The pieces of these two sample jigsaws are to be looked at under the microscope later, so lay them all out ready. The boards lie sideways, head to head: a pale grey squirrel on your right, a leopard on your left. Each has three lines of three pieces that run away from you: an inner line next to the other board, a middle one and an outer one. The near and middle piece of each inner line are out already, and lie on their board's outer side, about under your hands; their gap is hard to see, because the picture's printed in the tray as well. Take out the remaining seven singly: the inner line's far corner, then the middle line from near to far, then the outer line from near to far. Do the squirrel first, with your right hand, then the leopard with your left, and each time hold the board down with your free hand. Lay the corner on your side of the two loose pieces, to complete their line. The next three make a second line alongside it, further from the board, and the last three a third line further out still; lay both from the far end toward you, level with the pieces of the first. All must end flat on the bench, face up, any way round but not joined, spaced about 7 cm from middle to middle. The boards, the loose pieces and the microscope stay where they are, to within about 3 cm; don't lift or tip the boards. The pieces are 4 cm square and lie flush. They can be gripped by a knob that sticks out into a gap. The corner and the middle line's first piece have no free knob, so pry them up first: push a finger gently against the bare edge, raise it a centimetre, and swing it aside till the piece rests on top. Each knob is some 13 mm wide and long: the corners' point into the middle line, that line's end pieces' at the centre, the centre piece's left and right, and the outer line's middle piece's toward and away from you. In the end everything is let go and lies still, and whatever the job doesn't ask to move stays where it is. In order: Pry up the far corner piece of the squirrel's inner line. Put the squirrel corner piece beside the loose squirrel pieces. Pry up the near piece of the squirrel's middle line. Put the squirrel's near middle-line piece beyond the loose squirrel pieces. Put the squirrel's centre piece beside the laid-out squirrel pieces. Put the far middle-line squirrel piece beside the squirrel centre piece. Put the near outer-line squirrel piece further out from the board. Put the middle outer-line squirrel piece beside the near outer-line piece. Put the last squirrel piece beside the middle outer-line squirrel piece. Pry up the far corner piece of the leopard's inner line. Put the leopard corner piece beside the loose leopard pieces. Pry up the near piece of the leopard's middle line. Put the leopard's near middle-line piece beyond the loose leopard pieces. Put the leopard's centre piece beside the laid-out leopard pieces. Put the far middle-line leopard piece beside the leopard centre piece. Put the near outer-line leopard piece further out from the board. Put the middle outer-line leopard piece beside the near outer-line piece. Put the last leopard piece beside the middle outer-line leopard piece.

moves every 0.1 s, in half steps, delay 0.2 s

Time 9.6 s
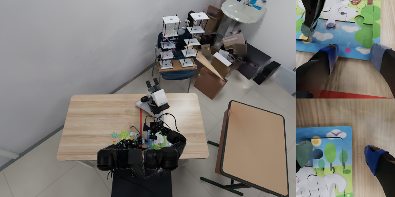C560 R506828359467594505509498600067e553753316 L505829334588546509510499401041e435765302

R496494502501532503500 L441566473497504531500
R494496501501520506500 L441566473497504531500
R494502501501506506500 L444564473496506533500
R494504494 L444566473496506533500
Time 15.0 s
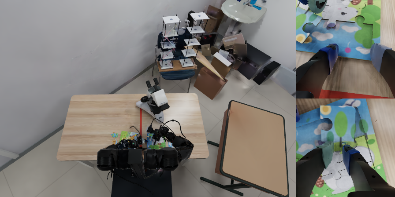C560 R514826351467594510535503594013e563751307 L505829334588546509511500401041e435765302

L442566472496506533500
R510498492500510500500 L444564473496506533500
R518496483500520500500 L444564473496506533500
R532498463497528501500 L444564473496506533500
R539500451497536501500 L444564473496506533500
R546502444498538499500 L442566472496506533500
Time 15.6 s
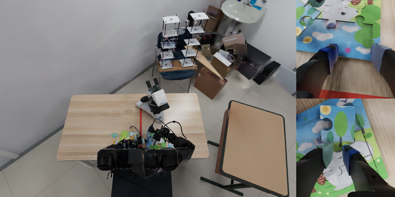C560 R517824349468594515547502588013e566750303 L505829334588546509511500401041e435765302

R547500440497536501500 L444564473496506533500
R547502440497538501500 L444564473496506533500
R548502441498538499500 L444564473496506533500
R548504438497536501500 L444564473496506533500
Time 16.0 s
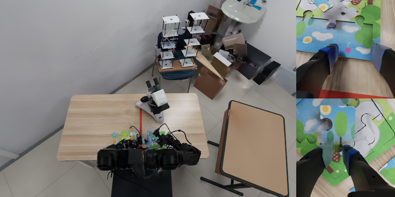C560 R525824341473594523568502573013e572746294 L505829334588546509511500401041e435765302

R548504438496536500500 L442566472496506533500
R549504439497538498500 L444566473496506533500
R546502441498538499500 L444564473496506533500
R547506440497538501500 L444564473498506534500
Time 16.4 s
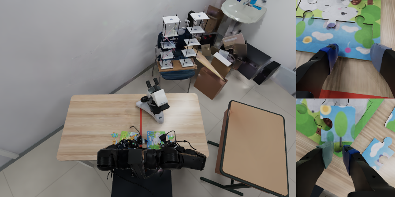C560 R535824331480594529586502552013e576740287 L505829334588546509511500401041e435765302

R547510440497536501500 L444564473498506534500
R531508458497520498500 L444564473496506533500
R525510464497518498500e499496476 L442564472497506531500
R524512473500524500500e496500472 L442564472497504531500
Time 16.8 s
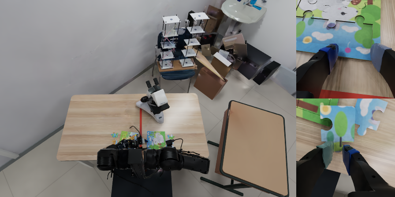C560 R545825320489594532596502527013e578735281 L505829334588546509511500401040e435765302

R522514464497524501500 L444566473496506533500
R515512472497514501500 L444566473496506533500
R510510483500512500500 L444564473496506533500
R510512487500512500500 L444564473496506533500
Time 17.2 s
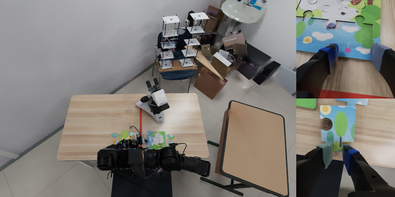C560 R549826315493594534599503513013e578734277 L505829334588546509511500401040e435765302

R509514485500512500500 L444564473496506533500
R508512486500510500500 L444564473496506533500
R505508489500508500500 L444566473496506533500
R503510495 L444564473496506533500
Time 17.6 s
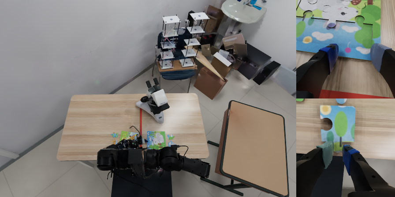C560 R551828314495594534600503506013e578735276 L505829334588546509511500401040e435765302

R501514498 L444564473496506533500
R500512500 L444566473496506533500
R496510500 L444564473498506534500
R497506501500498500514e493508489 L444564473498506534500
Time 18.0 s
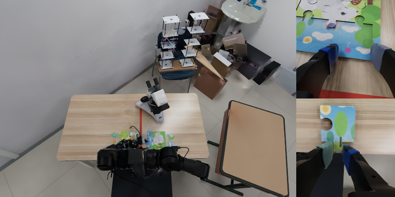C560 R552830312497594534600502503013e577736275 L505829334588546509511500401040e435765302

R497502498499498502510e496504488 L444564473496506533500
R498500496499502502505 L444566473496504533500
R497502493 L444564473496504533500
R498502496 L444564473496506533500
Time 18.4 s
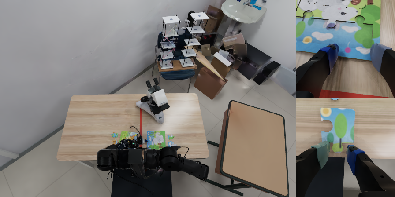C560 R552831313497594535600502503023e576737274 L505829334588546509511500401040e435765302

L444564473497506531500
L444564473497504531500
L444566473496504533500
L444566473496506533500
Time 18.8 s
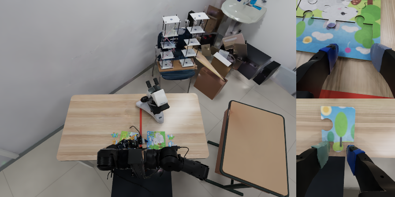C560 R552831313497594535600503503023e576737273 L505829334588546509511500401040e435765302

L444564473496506533500
L444564473496506533500
L443564474496506533500
L442566472496506533500
R499492502 L444564473496506533500
R500484500 L444564473496506533500
R482466515 L444564473496506533500
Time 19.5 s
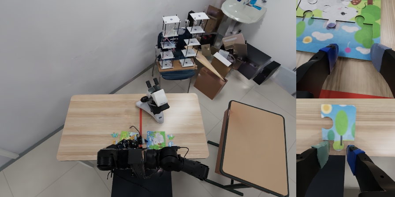C560 R552831312496594534600503503023e576737273 L505829334588546509511500401040e435765302

R464452527500500496500 L444564473496506533500
R443464540502500497537 L444566473496506533500
R436482547504502498537 L444564473496506533500
R428494545503504499523e458566493 L444564473496506533500
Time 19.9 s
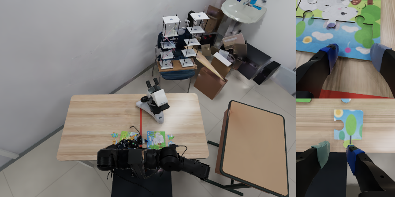C560 R546824316500594533600499503036e575738274 L505829334588546509511500401040e435765302

R447494536503500502505e463550484 L444564473496506533500
R448496534503504502500 L444564473498506534500
R451500538 L444566473498506534500
R439502538502506501500 L444564473496506533500
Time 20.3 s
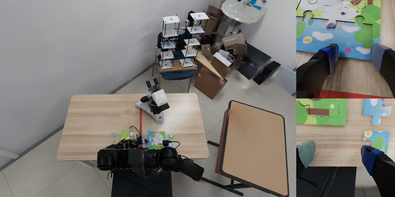C560 R537823321501594533600498502059e569747273 L505829334588546509511500401040e435765302

R455500535503506499500e441548497 L444564473496504533500
R462506528 L444564473496504533500
R470510522 L444564473497506531500
R478510517 L444564473497506531500
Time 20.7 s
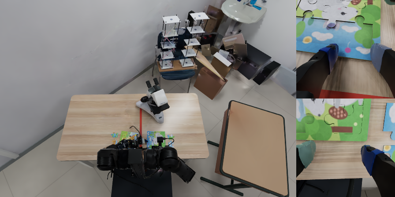C560 R527824327503594533600496500059e559756272 L505829334588546509511500401040e435765302

R481510512501500498500e459520491 L444566473496506533500
R485508509e456520484 L444566473496506533500
R485508505 L444564473496506533500
R493512500 L444564473498506534500
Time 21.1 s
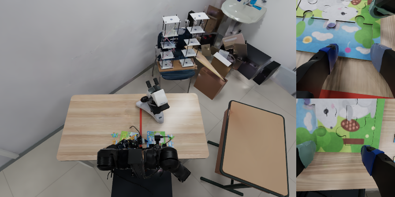C560 R523825331504594535600495500059e553760272 L505829334588546509511500401040e435765302

R498514503 L444564473498506534500
R500514504e467508482 L442566472496506533500
R501508506e469506481 L444564473496504533500
R499504497 L444564473496504533500
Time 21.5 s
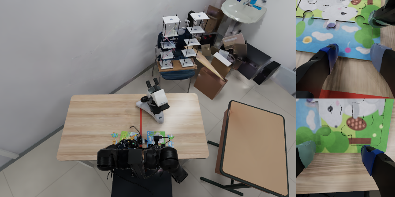C560 R522828331504594534600495500059e549762271 L505829334588546509511500401040e435765302

R500502496 L444564473497506531500
L444564473497506531500
L444566473496506533500
L444564473496506533500
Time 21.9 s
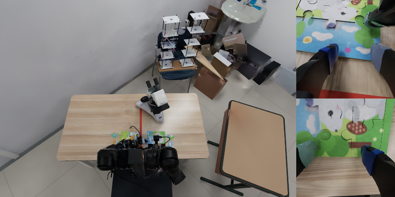C560 R522828331504594535600496499059e546762269 L505829334588546509511500401040e435765302

L444564473496506533500
L444564473498506534500
R501504503 L444566473498506534500
R501510503500502500500 L444564473496506533500
R501512503 L444564473496506533500
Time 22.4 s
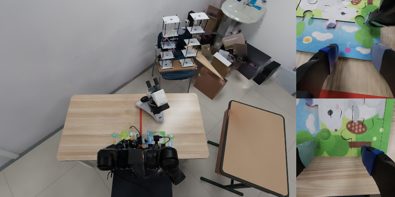C560 R522828331504594535600495499059e546762269 L505829334588546509511500401040e435765302

R501510503e468504487 L444564473496506533500
R500510500e464504482 L444564473497506531500
R498508492 L444564473496506533500
R499508490 L444564473496506533500
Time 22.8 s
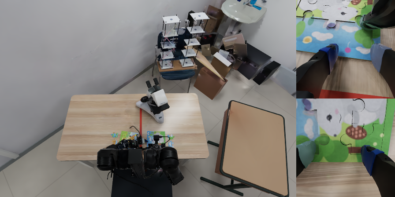C560 R522830333504593536600495499059e543763268 L505829334588546509511500401040e435765302

R501506491 L444564473496506533500
R499506490 L444566473496506533500
R499506490 L444564473496506533500
R501506491 L444564473496506533500
R501506491 L444566473498506534500
R501506491 L444564473498506534500
R501506491 L444564473496506533500
R501506491 L444564473496506533500
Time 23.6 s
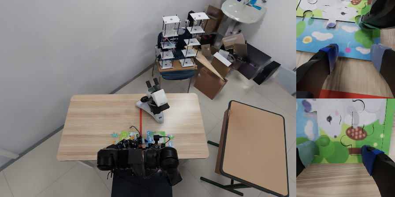C560 R522830333505593537600496498059e541763267 L505829334588546509511500401040e435765302

R501506491 L444564473496506533500
R505506491 L444564473496506533500
R512504491 L444566473496506533500
R512504491 L444564473496506533500
R517506492e490498489 L444564473497506531500
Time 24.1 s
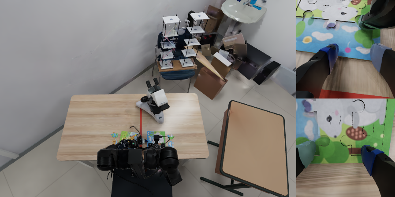C560 R522830333504593537600497499059e540763267 L505829334588546509511500401040e435765302

R520506491e490498489 L444564473496506533500
R518506490 L444566473496506533500
R516506489496502495500 L444564473498506534500
R515506491496502495500 L444564473498506534500
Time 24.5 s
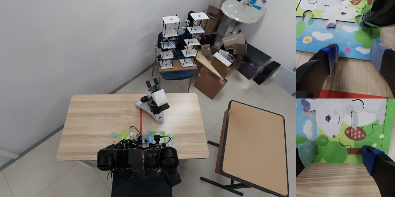C560 R523830333502593536600498500059e540763266 L505829334588546509511500401040e435765302

R514506492 L444564473496506533500
R512506491 L443564474497504531500
R512506491 L444564473497504531500
R512506491 L444566473496506533500
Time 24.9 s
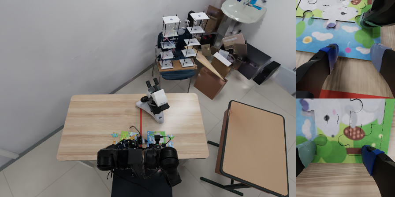C560 R523830333502593536600498499059e540763266 L505829334588546509511500401040e435765302

R512506491 L444564473496506533500
R512506491 L444564473496506533500
R515504491 L444566473496506533500
R517504492 L444564473496506533500
R517504492 L444564473496506533500
R517504492 L444564473496506533500
R514504492 L444564473496506533500
R514504492 L444564473498506534500
R514504492 L444566473498506534500
R512504491 L444564473497504531500
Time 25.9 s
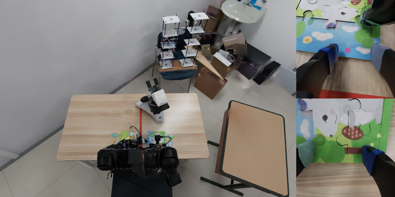C560 R523830333502593536600498499059e540763266 L505829334588546509511500401040e435765302

R512504491 L444564473497504531500
R512504491 L444566473496506533500
R514504492 L444566473496506533500
R517504492 L444564473496506533500
R517504492 L444564473496506533500
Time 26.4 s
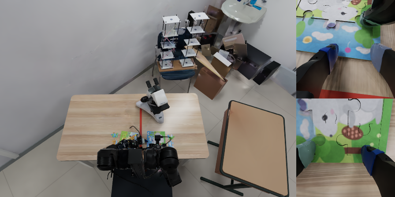C560 R524830333502593536600498499059e540763266 L505829334588546509511500401040e435765302

R514504492 L444564473496506533500
R514504492 L444564473496506533500
R514504492 L444564473498506534500
R513504494 L444564473498506534500
R511504493 L444564473496504533500
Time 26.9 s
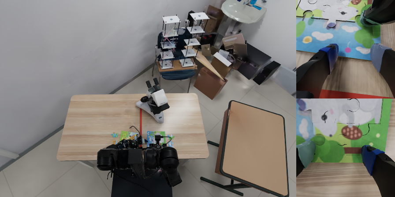C560 R524830333502593536600498499060e540763266 L505829334588546509511500401040e435765302

R513504494 L444564473497504531500
R514504492 L444564473497504531500
R512502500 L444566473496504533500
R512498507 L444564473496506533500
R512498507 L444564473497506531500
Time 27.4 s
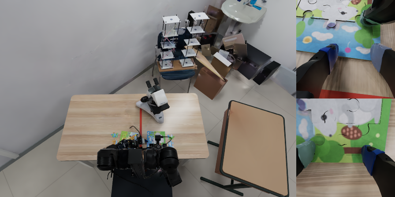C560 R524830333502593536600498499060e540763266 L505829334588546509511500401040e435765302

R513498506501502498500 L444566473497504531500
R511498505 L444564473496506533500
R511496505502502501500 L444566473498506534500
R511496505502502504500 L444566473498506534500
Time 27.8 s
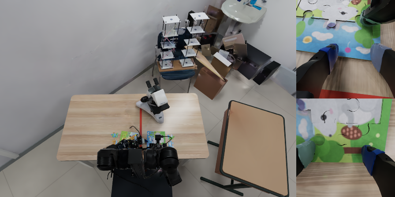C560 R524830333502594534600499499060e540763266 L505829334588546509511500401040e435765302

R513494506 L444564473496506533500
R513494506502500504500 L444564473496506533500
R511494505502500508500 L444564473498506534500
R513492506504502509500 L444564473498506534500
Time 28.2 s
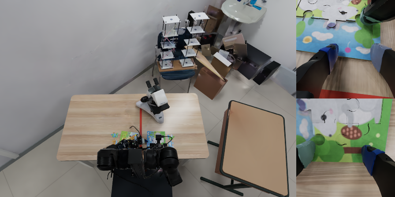C560 R524830333498594534600503499060e541763266 L505829334588546509511500401040e435765302

R513492506504502509500 L444564473496506533500
R513492506503502511500 L444566473496504533500
R513492506503502511500 L444564473496504533500
R509494501 L444564473497506531500
